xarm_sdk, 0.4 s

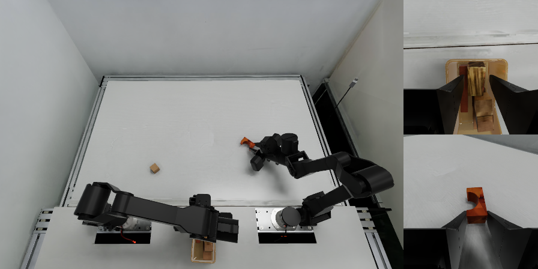R 292 -221 19, 59 61 -53, 73 -69 1, 26. L -19 2 62, 21 -8 -97, -5 -100 7, 39. Camera -119 10 828, 51 0 -86, 0 -100 0
right.set_servo_cartesian([292.4, -220.6, 19.4, 179.0, -57.8, 47.4])
right.set_gripper_position(255)
left.set_servo_cartesian([-18.9, 1.8, 62.1, 176.1, -12.4, -2.0])
left.set_gripper_position(381)

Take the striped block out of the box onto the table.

right.set_servo_cartesian([292.0, -220.8, 16.4, 178.8, -57.4, 47.6])
right.set_gripper_position(436)
left.set_servo_cartesian([-15.8, 0.6, 46.0, 176.1, -12.5, -2.2])
left.set_gripper_position(0)
